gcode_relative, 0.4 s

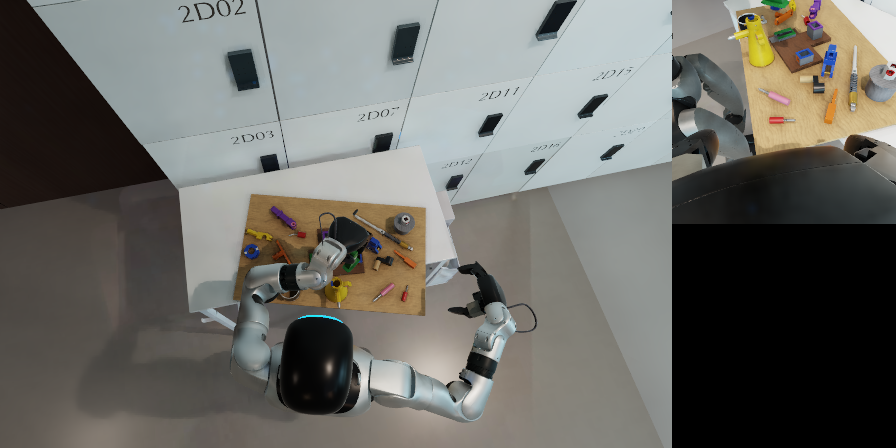R 235 -317 157, 14 81 -57, 97 -23 -8, 95, tips -32 27 135, -36 137 126, -55 42 57. L 283 -54 217, -25 -26 -93, 77 -63 -3, 15, tips 25 71 127, 30 95 125, 56 43 50. Camera -14 -21 1181, 36 2 -93, 8 -100 1

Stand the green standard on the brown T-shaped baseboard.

T2 G91 G1 X26.5 Y23.5 Z-40.1 A1.3 B-3.9 C-1.4 S0.0
